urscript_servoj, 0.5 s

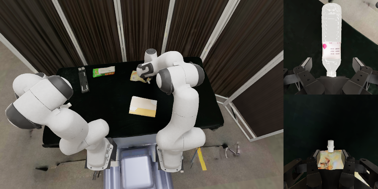R joints 5 29 9 -118 -7 145 125, 571 -99 52, -1 0 -100, -50 87 1, 45. L joints 31 0 18 -150 20 149 -145, 271 595 118, -12 13 -98, 74 67 0, 85. Camera -175 -42 1151, 47 0 -88, 2 -100 1
servoj([0.0946, 0.5041, 0.1590, -2.0518, -0.1304, 2.5367, 2.1767]) # right
rq_move(119) # right
servoj([0.5391, -0.0031, 0.3223, -2.6107, 0.3513, 2.6022, -2.5341]) # left
rq_move(0) # left

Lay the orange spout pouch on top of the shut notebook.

servoj([0.0958, 0.5018, 0.1508, -2.0985, -0.1380, 2.5927, 2.1836]) # right
